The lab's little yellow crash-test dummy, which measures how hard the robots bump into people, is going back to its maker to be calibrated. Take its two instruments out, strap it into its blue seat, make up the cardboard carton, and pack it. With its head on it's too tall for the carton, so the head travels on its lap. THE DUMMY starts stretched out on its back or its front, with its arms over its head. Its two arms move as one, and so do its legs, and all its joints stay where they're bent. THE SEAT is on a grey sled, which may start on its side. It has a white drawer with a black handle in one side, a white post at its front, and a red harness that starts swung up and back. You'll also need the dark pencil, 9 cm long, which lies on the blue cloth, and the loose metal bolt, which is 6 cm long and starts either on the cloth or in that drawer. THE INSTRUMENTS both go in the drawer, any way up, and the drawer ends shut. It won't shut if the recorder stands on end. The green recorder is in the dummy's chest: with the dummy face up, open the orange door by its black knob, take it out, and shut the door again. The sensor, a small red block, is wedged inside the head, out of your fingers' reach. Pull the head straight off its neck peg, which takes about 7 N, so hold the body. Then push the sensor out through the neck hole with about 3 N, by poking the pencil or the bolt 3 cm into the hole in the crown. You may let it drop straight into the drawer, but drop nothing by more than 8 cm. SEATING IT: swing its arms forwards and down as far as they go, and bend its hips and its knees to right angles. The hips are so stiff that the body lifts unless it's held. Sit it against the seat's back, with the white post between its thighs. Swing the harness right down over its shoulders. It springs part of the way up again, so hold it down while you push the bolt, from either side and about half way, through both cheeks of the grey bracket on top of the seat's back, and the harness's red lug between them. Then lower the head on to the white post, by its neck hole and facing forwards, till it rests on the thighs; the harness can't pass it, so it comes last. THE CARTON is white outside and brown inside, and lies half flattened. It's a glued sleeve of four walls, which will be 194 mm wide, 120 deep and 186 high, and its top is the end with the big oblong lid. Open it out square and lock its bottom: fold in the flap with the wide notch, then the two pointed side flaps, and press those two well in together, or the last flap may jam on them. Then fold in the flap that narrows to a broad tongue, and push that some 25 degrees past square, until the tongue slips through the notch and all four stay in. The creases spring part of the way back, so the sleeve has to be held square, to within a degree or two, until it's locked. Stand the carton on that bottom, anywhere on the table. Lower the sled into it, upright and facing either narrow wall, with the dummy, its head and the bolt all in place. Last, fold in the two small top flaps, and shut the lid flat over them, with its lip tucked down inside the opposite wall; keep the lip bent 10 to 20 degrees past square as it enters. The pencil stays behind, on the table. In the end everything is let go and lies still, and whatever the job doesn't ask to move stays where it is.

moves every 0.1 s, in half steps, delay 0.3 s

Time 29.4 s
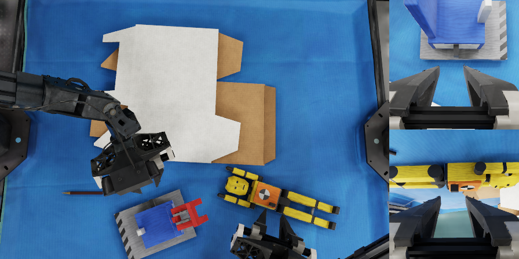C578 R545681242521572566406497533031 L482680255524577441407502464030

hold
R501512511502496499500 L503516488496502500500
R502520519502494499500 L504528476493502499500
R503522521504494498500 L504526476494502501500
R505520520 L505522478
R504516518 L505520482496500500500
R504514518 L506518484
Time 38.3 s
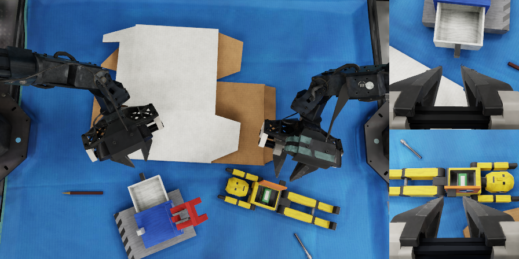C578 R550676261485577438404503527024 L477680271526578444412496452023

R462468490545492496500 L493464550515470504500
R464476484545494496500 L490468549515470504500
R462484481545496496500 L486470549516470506500
R465496474545496496500 L483472548516470506500
R465502474544498499500 L481472549515472504500
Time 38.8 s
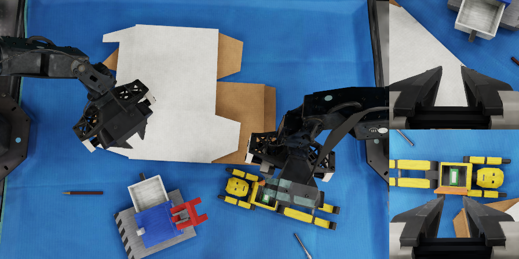C578 R545672259496594467403504525024 L476672280534584458426497433023

R473510471544498499500 L479474548512472503500
R479516470545500501500 L476476547513470505500
R487520473541500502500 L476480543513472505500
R491520478537498502500 L478482537512476503500
R493514486529498504500 L482486531510482502500
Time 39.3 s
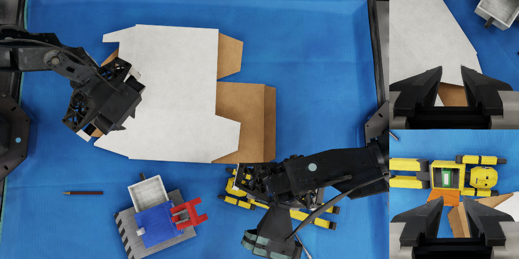C578 R541675253503600500404502527024 L472665289538589474443500418023

R492508493522498505500 L484492526507486501500
R496506497517500503500 L486494522507488501500
R496504500515500504500 L489496519507490501500
R496504500513500505500 L488498517505492502500
R496504497512498503500 L490496516504492500500
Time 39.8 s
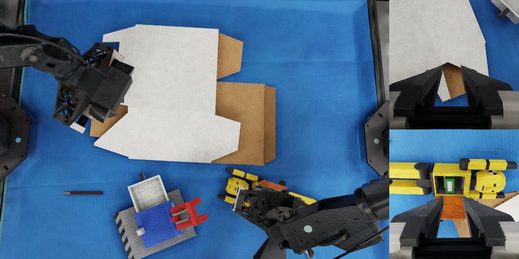C578 R543680250505597522404498527024 L469662294539591485455504411023

R497502499511500504500 L490498516505490502500
R494500496509500505500 L493498517504492500500
R489496496504498505500 L494502510
R488492497 L497502508
R486490498501498506500 L497504508
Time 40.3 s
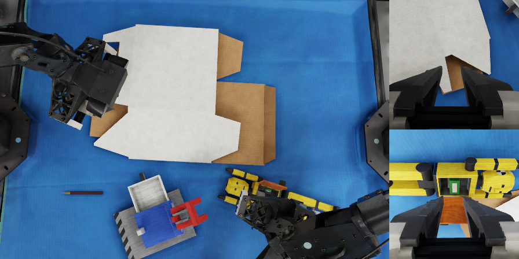C578 R545682250506595531404497529024 L467660296538592489460506409023

R486490498499498507500 L499502507
R485488496499498507500 L499502507
R489490496 L501500506
R492492497
R497494499
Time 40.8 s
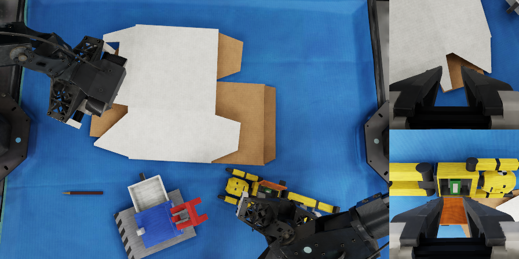C578 R545683250506594533404496528024 L467660297538592490460506409023

R497496499
R497494499
R500496500
R497494499
hold
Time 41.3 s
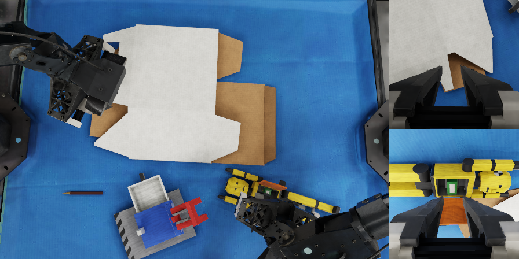C578 R544682250505594533404495527024 L467660297539592490460507408023

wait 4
R503514505497502499500
R506528508495502498500
R507528510
R510532515497502495500
R509532518
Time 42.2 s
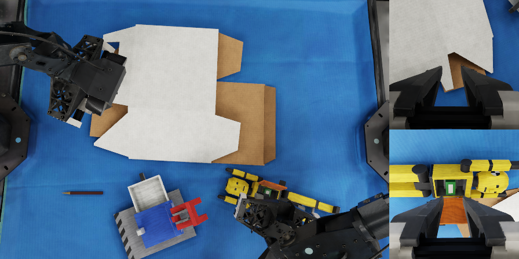C578 R543683249503595531404494527024 L467660297539592490461507408023

R510534517497502495500
R512536516
R510536517502500495500
R512534516504500494500
R511534514503502492500
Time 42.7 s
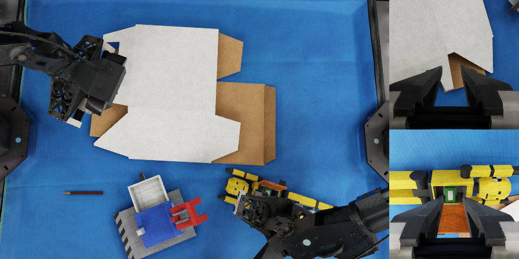C578 R543686250502596527404494528024 L467660297539592490461507408023

R512536516503502492500
R512534516504502494500
R512528516504502494500
R511524514504502494500
R511522514504502494500
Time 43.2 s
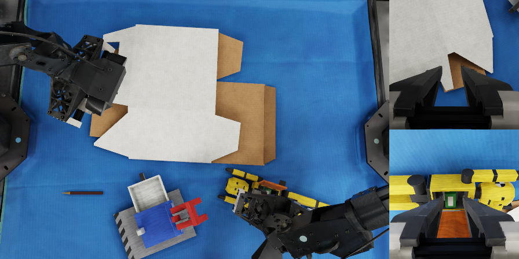C578 R543689250502596527404494528024 L467660297539592490461507408023

R511520514504502494500
R511520514503502492500
R513520514503502492500
R508514512502502495500
R507510505
R504504503
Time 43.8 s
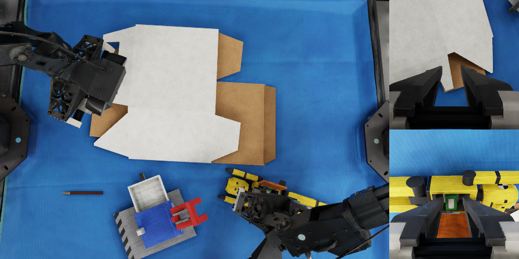C578 R544691252503596528404495528024 L467661297539592490461507408023

hold
hold
hold
R500500500500498500476 L498502505496484502500
R499500498500500500476 L493504508491470504500
R500500500500500500488 L487506511488462508500
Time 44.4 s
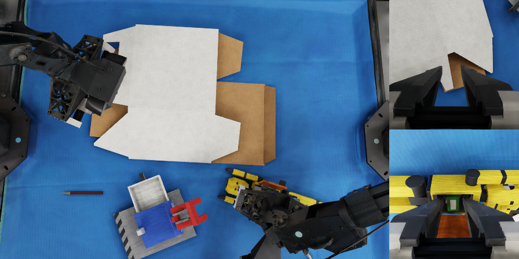C578 R545692252505596528404496529024 L467661297539592490461507408023

R500500500500500500488 L486504513488460508500
R499500498500500500488 L486506511488460508500
L486504511487460506500
R498478496 L486504511489460505500
R497456495 L485506514490460507500
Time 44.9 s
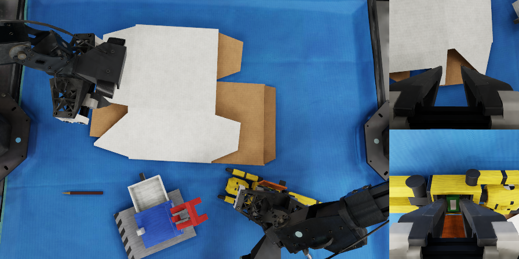C578 R545692252505596528404496529014 L465661299537593492489496401023

R495436489 L486506511490460507500
R490424485498502505490 L486506511488460508500
R486428480495516509490 L486506511489460505500
R483436475494528512490 L486506511489460505500
R481440474493538512490 L486504511489460505500
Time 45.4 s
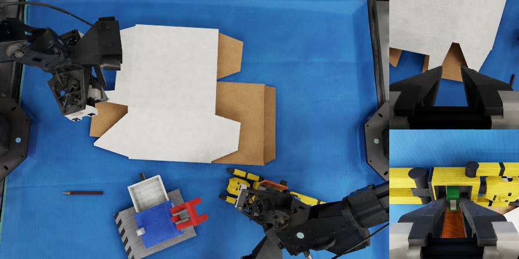C578 R545686253508595529405498530014 L462662302535594495523486404023

R478442477493542512490 L486504511492460506500
R474440484493544512490 L484504512492460506500
R472440487493544512490 L484506512491460504500
R467438491494546514490 L484506512489460505500
R466440494494546514490 L486504511491460504500
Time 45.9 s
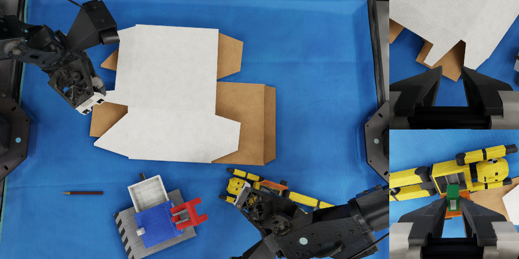C578 R543677249510596525416495554014 L460663304533594497554479418023

R465438497491544513490 L486506511491460504500
R464440500491544513490 L483506510492460506500
R461440503493544512490 L483506510492460506500
R461444503493546512490 L483506510492460506500
R459448507494546512490 L484506512493460503500
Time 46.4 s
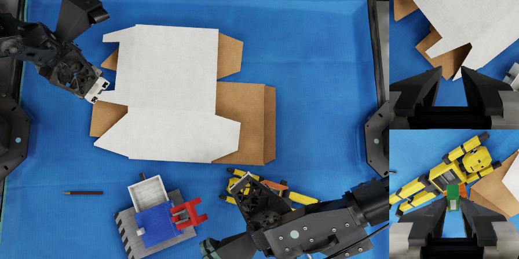C578 R537668248512597519440492580014 L457664306531595499578474443023

R460452508494544510490 L483508510491460504500
R459458511494544510490 L483506510493460503500
R457464512493546508490 L483504510493460503500
R456468515495546507490 L483506510493460503500
R455468517495546507490 L481508511494460505500
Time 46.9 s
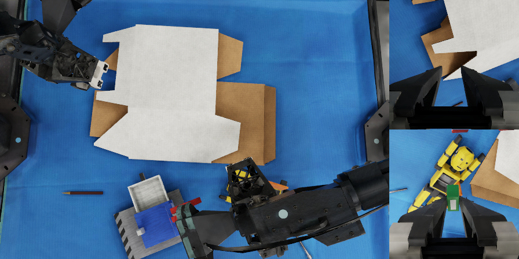C578 R531660250511599512468492594014 L455665308529596501592472472023

R455472517494544505490 L481508511494460505500
R455474517494544505490 L483506510494460505500
R453478518494546505490 L486504507495474504500
R452482516495546504490 L491504504499492503500
R453486518495544503490 L494504501
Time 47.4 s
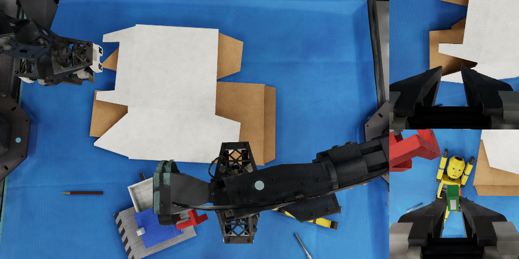C578 R522655254512599504506495600014 L452666310527596504596473510023

R452490516495544503490 L496502502
R451494517495544503490 L495504503
R451496517495546503490 L496504500
R451500513492544502490 L496502502
R452504512492544502490
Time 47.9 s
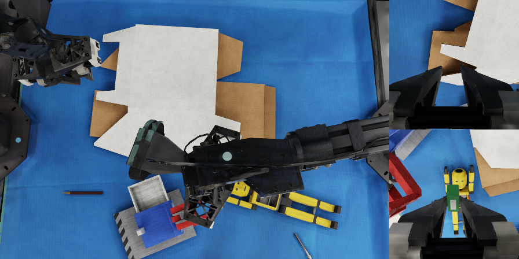C578 R512656258512599498540497592014 L451666310526596504595474515023

R452508510493544499490
R452510507493544499490
R452514501493544499490
R451516499491544500490
R454518496490544498490
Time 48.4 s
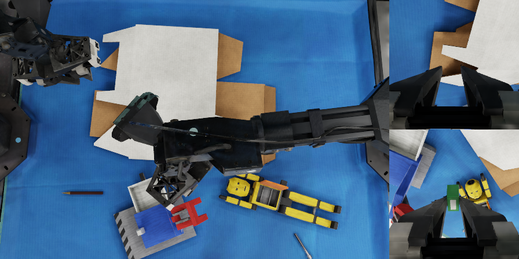C578 R504660261513599490566499575014 L451666310526597504595474514023

R454520493489544496490
R455520486489542496490
R456518481489542496490
R459514475489538496490
R465508474490534498490
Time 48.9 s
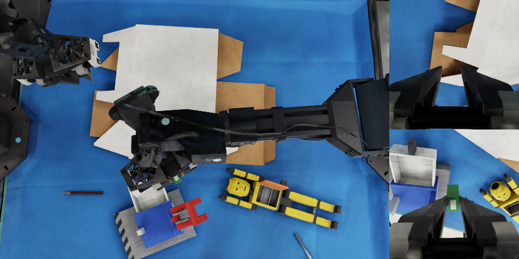C578 R495668260513597480588498548014 L451666310525597504596474514023

R471502476491528500490
R479490484495516503490
R480488487495512503490
R482486486496514502490
R483488484496514502490
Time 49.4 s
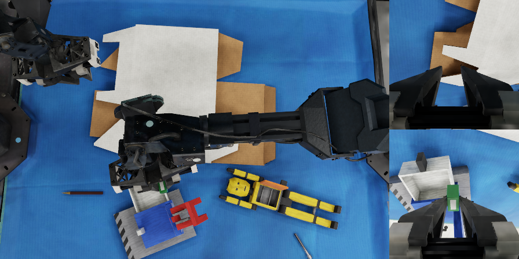C578 R488676256512595470597495523014 L451666310525597504596474514023

R485484483495512503490
R487484482495512503490
R485484483495512503490
R485482483497510504490
R489482486497506504490
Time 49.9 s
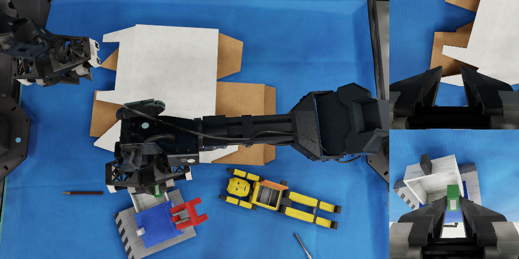C578 R486678254511593466599493513014 L451666310525597504596474514023

R491478486
R493478490
R493474490
R495474489
R496476491
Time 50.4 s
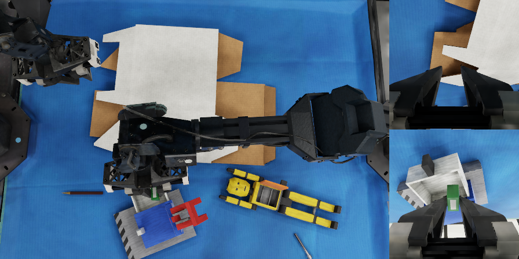C578 R485679253511593465599492509014 L451666310525597504596474514023

R496478491
R497480493
R497480495
R498484496
R498486501
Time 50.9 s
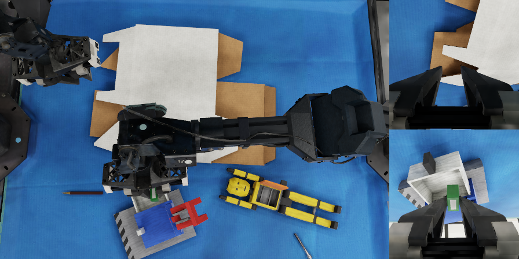C578 R484678252510593464599493509014 L451666310525597504596474514023

R498486501
R498488501
R498494501
hold
hold
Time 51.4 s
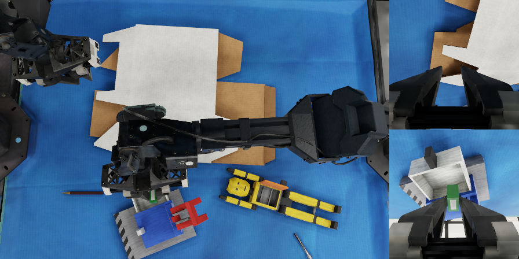C578 R484676251509593464599494509014 L451666310525597504596474514023

hold
R494514501497496504490
R490526503496494506490
R492530502495496504490
R498538505
R503540505
R503540507
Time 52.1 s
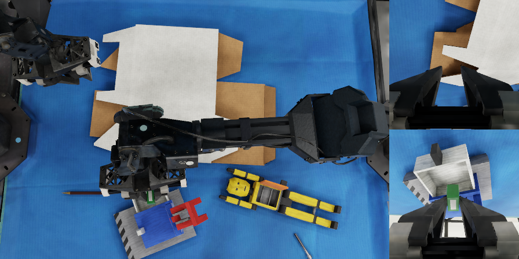C578 R483677251506593463599498511014 L451666310525597504596474514023

R503532507
R504534509
R503538507
R506544508
R507544505
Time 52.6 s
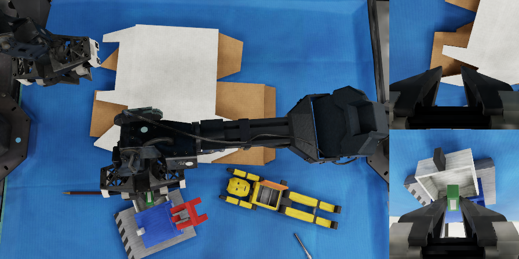C578 R482680250505593462599499511014 L451666310525597504596474514023

R506540508499500494490
R506532508
R506530508499500494490
R506532508499500494490
R506532508501498493490
